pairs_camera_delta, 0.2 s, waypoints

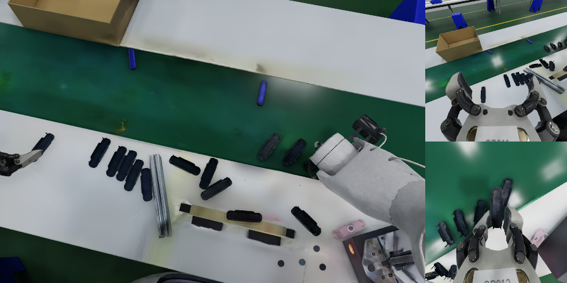R 333 57 974, 33 5 94, 68 68 -28, 27. L -397 -21 794, 57 -62 54, 81 55 -22, 126. Camera 975, 0 -38 -92

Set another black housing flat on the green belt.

R: position x=+12 y=-30 z=+14 rotation rx=+0.0 ry=-3.2 rz=-7.8 grip=-15
